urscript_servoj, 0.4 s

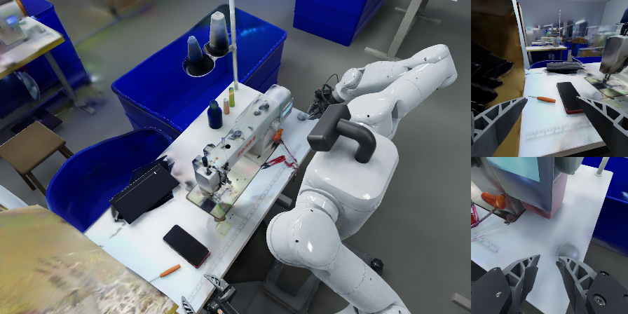R joints -26 21 -19 -98 62 -2 30, 252 -496 64, 53 28 -80, 46 -89 -1, 31. L joints 147 -95 -142 -120 -27 -4 -56, 191 381 140, 94 -17 -29, -18 -98 0, 78. Camera -29 470 1091, 34 -47 -82, -82 -57 -1
servoj([-0.4559, 0.3691, -0.3351, -1.7028, 1.0775, -0.0436, 0.5284]) # right
rq_move(153) # right
servoj([2.5717, -1.6497, -2.4854, -2.1004, -0.4739, -0.0641, -0.9841]) # left
rq_move(4) # left

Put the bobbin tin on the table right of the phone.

servoj([-0.5070, 0.3148, -0.2851, -1.5893, 1.1599, -0.0234, 0.5287]) # right
rq_move(151) # right
rq_move(0) # left
